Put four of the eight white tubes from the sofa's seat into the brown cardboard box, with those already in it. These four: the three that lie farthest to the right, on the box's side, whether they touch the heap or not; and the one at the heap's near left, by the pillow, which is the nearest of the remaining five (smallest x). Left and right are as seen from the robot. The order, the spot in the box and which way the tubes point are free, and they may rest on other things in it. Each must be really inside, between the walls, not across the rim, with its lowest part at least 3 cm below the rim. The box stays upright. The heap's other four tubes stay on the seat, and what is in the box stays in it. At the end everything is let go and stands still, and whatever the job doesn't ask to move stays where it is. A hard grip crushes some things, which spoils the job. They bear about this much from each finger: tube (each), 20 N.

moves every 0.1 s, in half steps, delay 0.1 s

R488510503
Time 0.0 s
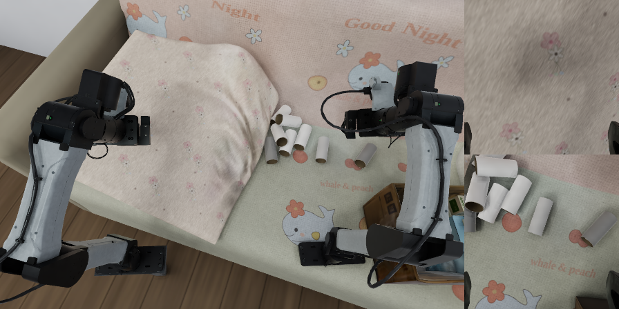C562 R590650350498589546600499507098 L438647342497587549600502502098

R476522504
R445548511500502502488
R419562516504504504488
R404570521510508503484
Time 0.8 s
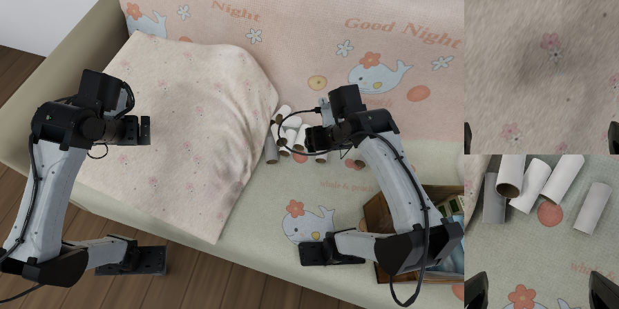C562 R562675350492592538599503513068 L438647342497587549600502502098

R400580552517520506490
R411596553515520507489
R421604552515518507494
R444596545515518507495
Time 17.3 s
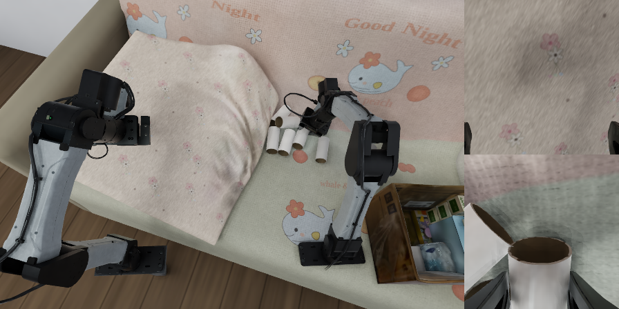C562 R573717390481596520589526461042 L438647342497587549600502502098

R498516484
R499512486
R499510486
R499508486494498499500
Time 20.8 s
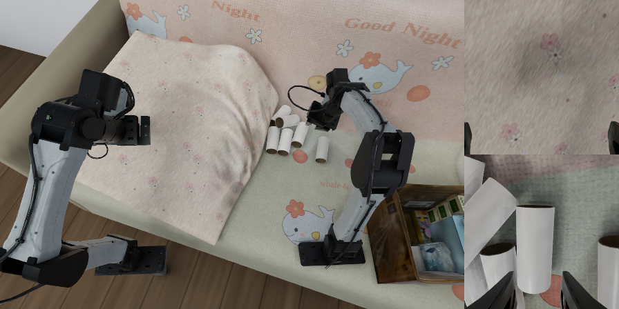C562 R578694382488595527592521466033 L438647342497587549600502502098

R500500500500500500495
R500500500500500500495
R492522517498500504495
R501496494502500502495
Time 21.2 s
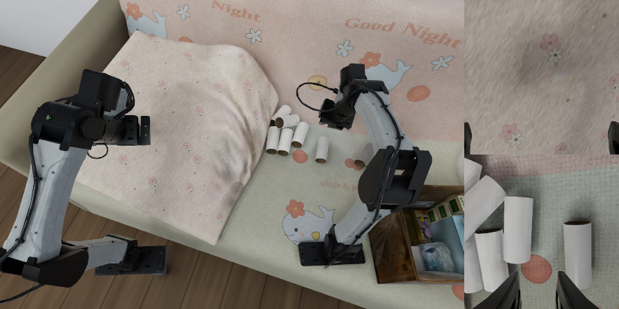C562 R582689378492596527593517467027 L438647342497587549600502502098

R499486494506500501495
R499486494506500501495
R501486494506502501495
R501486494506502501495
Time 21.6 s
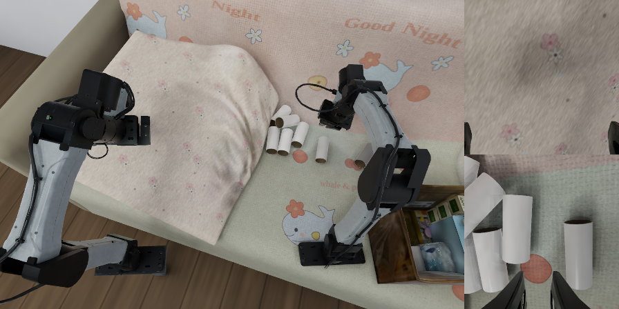C562 R582690378492596527593517467020 L438647342497587549600502502098

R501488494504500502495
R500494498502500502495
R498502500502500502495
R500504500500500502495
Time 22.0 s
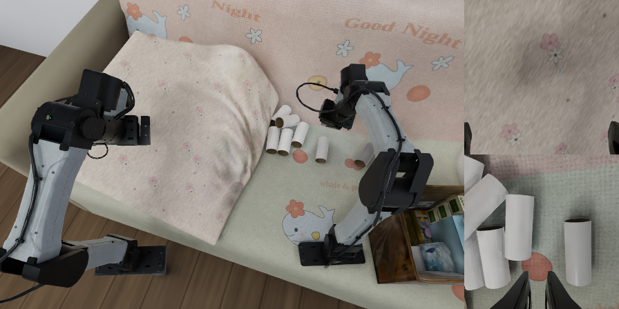C562 R582687377492595529593517467013 L438647342497587549600502502098

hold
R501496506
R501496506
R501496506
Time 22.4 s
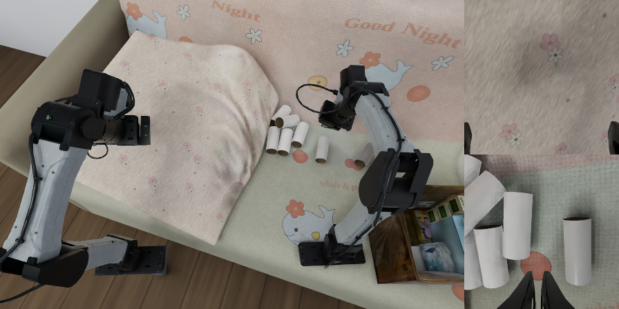C562 R582688377492596528593517467009 L438647342497587549600502502098

R495506511500500504507
R488514517497500508507
R471538533490500517523
R458562548482502526520
R451578553479502528525
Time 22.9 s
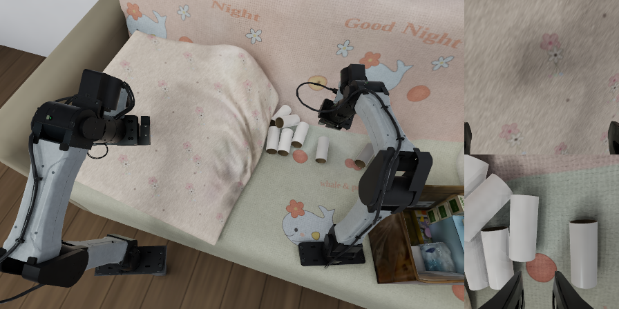C562 R579690381487595528592522467033 L438647342497587549600502502098

R448580547477502528515
R457558534482500524512
R464538527488500519505
R473526513489500513500
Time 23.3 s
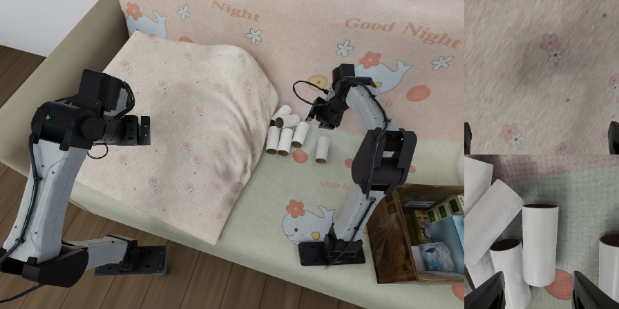C562 R576699386477595521589529464051 L438647342497587549600502502098

R478522504491500509500
R482522500490500505500
R486524499490498503500
R486524499490498503500
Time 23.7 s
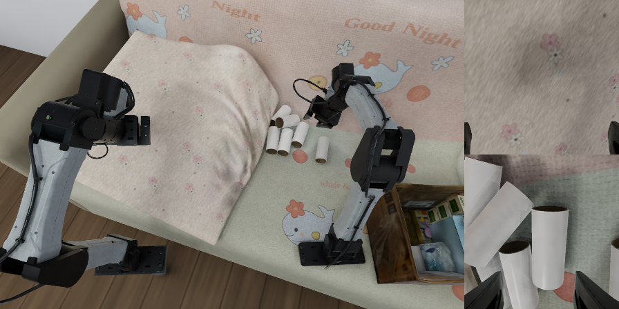C562 R574699388474594521588532463052 L438647342497587549600502502098

R486524499490498503500
R487522495490498503500
R491514493492500503500
R495506494
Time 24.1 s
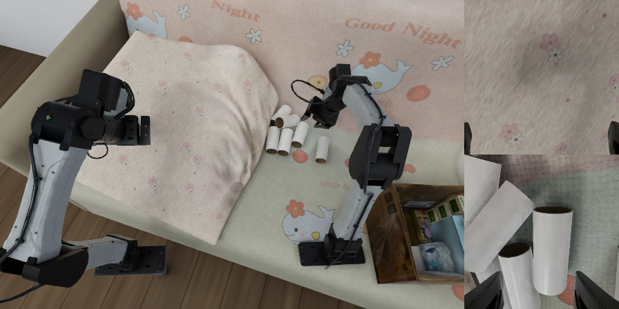C562 R573702388473595518587532463052 L438647342497587549600502502098

hold
hold
hold
R500500496
R502502496
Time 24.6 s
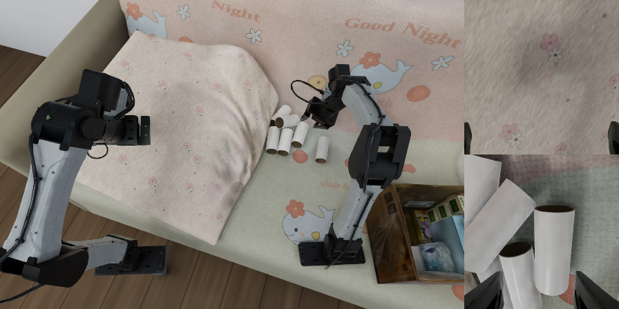C562 R573701388473595518587532463052 L438647342497587549600502502098

R502500498
hold
hold
hold
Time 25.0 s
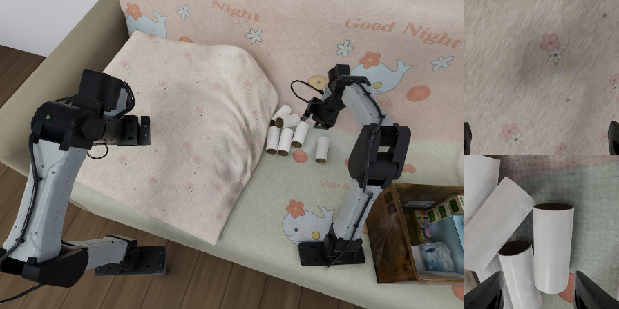C562 R572701388473595517587532463052 L438647342497587549600502502098

hold
R498518500498498498500
R496536500494496499500
R492564503492496499500
R490586503492494497500
R490584503496496498500
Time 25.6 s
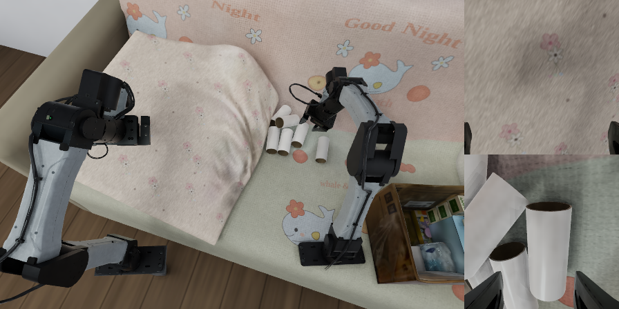C562 R572707387473595513587530461052 L438647342497587549600502502098

R490578505
R495556507
R497540512506498497500
R499526510506498497500
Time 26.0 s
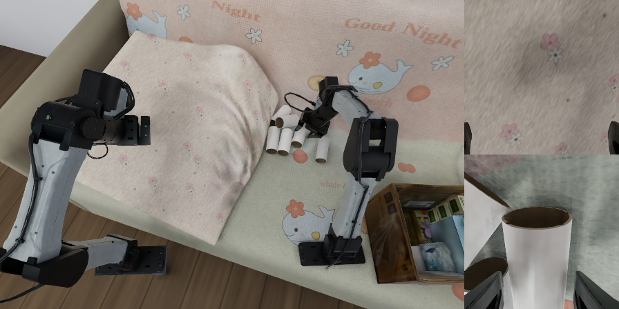C562 R571717387472596509588529462052 L438647342497587549600502502098

R499520506
R500518502504498498495
R500516500504498498495
R500516498502498498495
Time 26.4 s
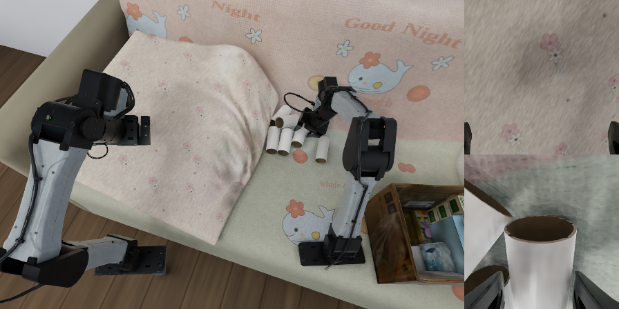C562 R570718388472596510588530462049 L438647342497587549600502502098

R500516498502498498495
R500510500502500498495
R502506502502500498495
R502504502502500498495
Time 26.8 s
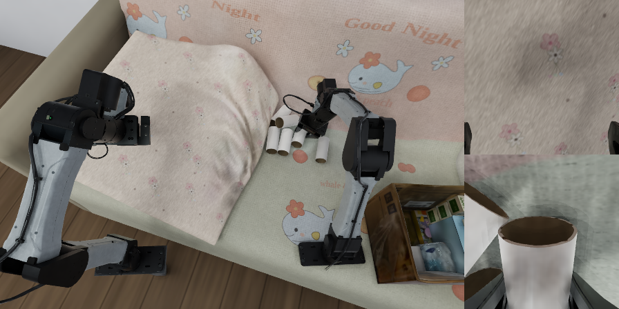C562 R570719388472596510588530463042 L438647342497587549600502502098

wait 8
R502480500
R502462500
R513418487501500494495
R522376476505498491508
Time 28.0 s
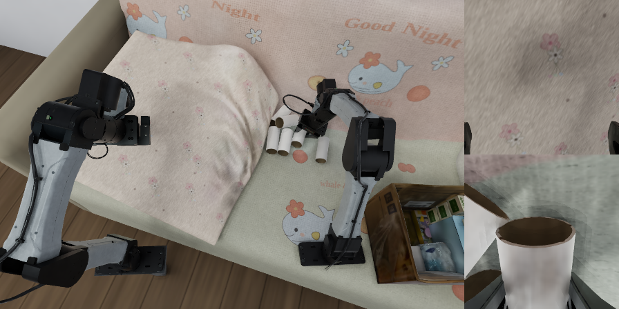C562 R570719388473596510588529463041 L438647342497587549600502502098

R543344446510494483500
R563322420518490474500
R578322394519488468500
R591346375515488464500
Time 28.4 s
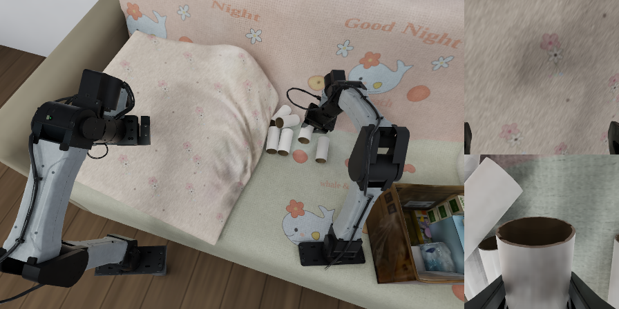C562 R575698381481596519592524468040 L438647342497587549600502502098

R596374364509486463500
R595388360504484461500
R595394354504484461500
R594396350504484461500
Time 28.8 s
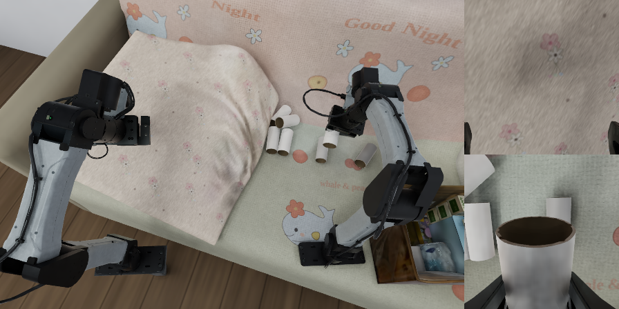C562 R589679364497596526596511474040 L438647342497587549600502502098

R594406342504482461500
R591414339502480462500
R587428335498480462500
R583438335496478462500
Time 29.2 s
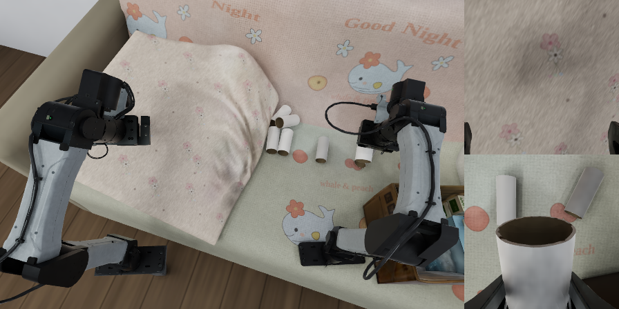C562 R603667345511594532597497477040 L438647342497587549600502502098

R578450332495476464500
R574458332495474464500
R565470337495468468500
R554476348495462470500
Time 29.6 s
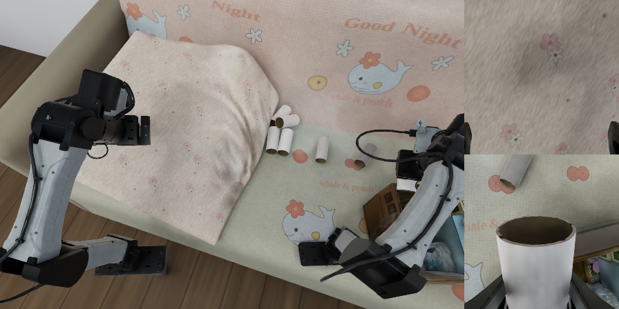C562 R621659319529590531594478475040 L438647342497587549600502502098

R538486376496456474500
R525490405498452478500
R507492447500450482500
R498492476505456487500
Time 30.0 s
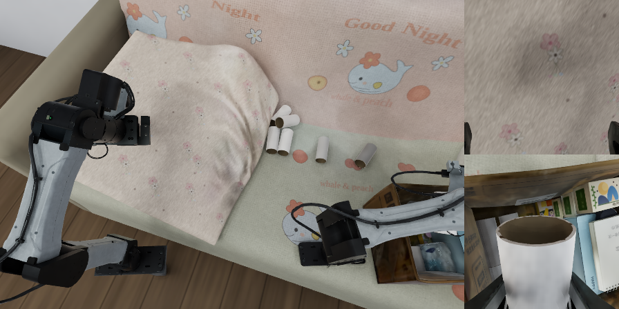C562 R632658293539588528592466479040 L438647342497587549600502502098

R488490501505464491500
R483488516508474495500
R480488518508482497500
R479486516508490497500
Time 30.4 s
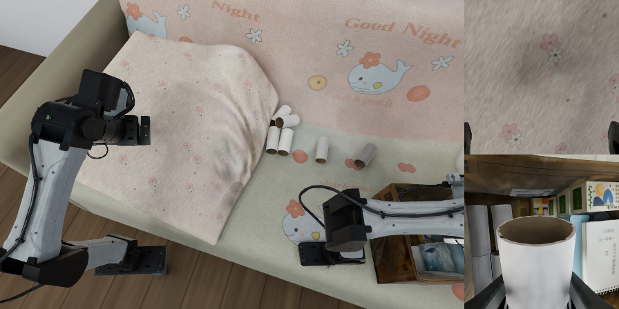C562 R634658290538587532592463493040 L438647342497587549600502502098

R479486514508492499500
R479488512508494499500
R481488510508496499500
R486488505
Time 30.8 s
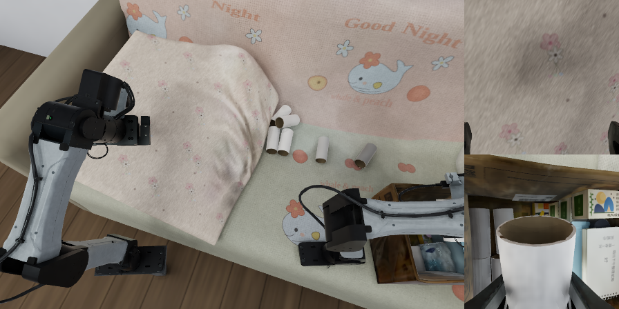C562 R633658292536586535593463495040 L438647342497587549600502502098

R490488505
R496490502
R500492500
R502494498
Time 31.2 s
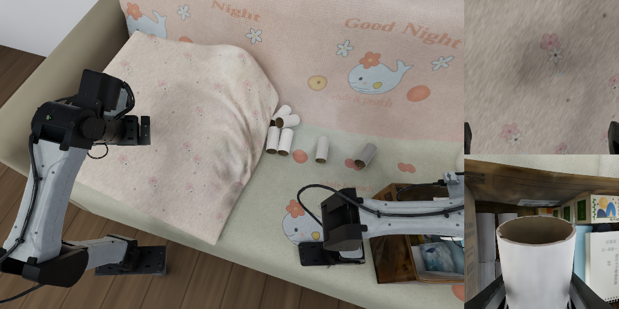C562 R632657292536585537593463495040 L438647342497587549600502502098

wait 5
R503514494494500505500
R505528487491502511500
R511568471480502526500
R518606452472504541500
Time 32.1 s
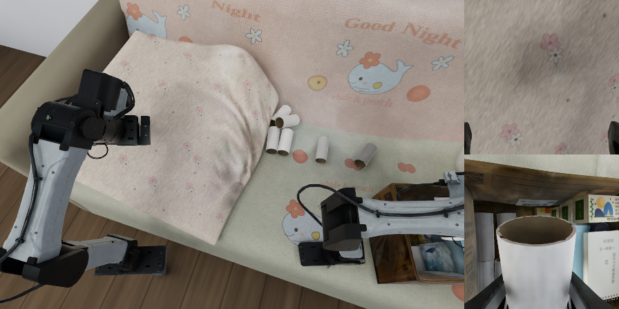C562 R632657292537586536593463495040 L438647342497587549600502502098

R520642440463504554500
R524660431457504558500
R524654431460502548500
R522644434463500536500
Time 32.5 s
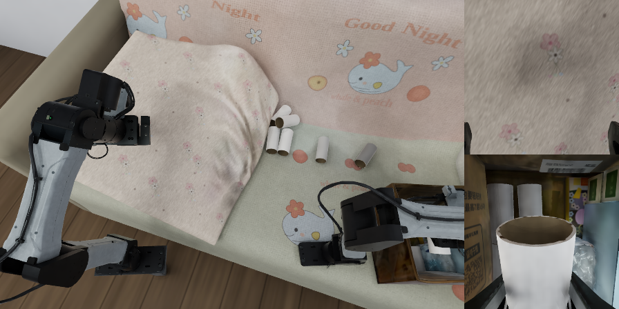C562 R635679284509597523600492496040 L438647342497587549600502502098

R517626444470498523500
R513618451473498517500
R510600459479498510500
R509586467484498505500
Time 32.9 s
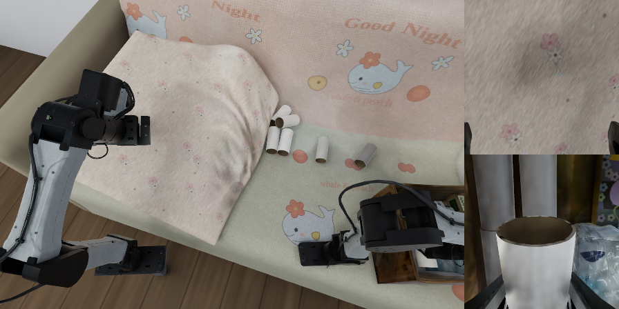C562 R636694279498599514600502497040 L438647342497587549600502502098

R507566473488498503500
R502554480490498503500
R500540484490498505500
R495532486491498507500
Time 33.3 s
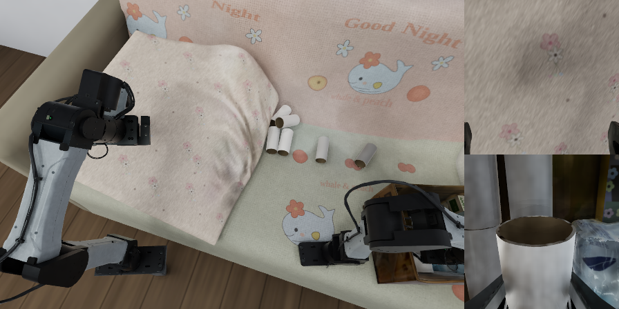C562 R638701277500599512600500497040 L438647342497587549600502502098

R493528487491498509500
R489526487491498509500
R487526487493498511514
R487526489493498511510
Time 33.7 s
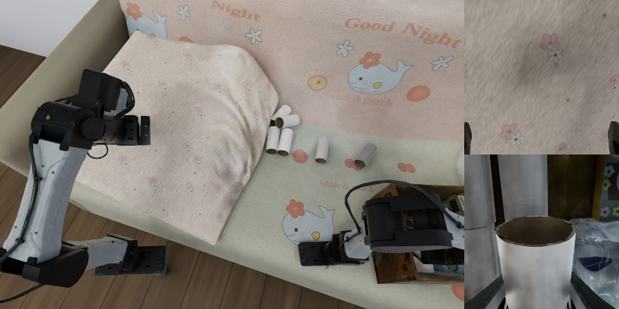C562 R638701277500599511600500497043 L438647342497587549600502502098

R487522491493500509500
R491514493494500505500
R496506496
hold
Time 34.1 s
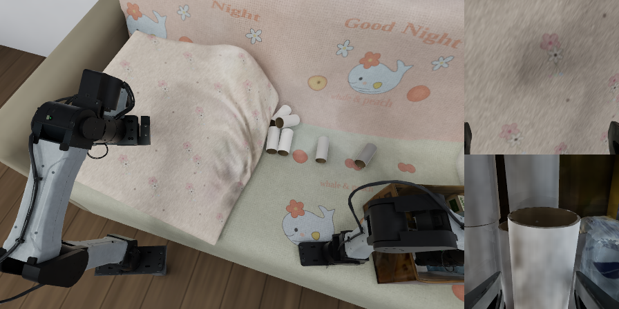C562 R637704276497600509600504498051 L438647342497587549600502502098

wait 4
R500480502502502496500
R500460504501500492500
R501408508502500480500
R499358512501500468500
